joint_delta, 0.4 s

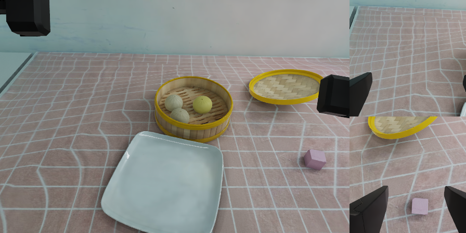R joints 7 66 55 -40 9 16, 316 -294 188, 65 -8 -76, -19 -98 -5, 52. L joints 1 74 84 -52 0 -1, 355 308 315, 75 1 -66, 2 -100 1, 86. Camera -4 53 475, 72 -2 -70, -1 -100 3

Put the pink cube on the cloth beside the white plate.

R564518336602580626501
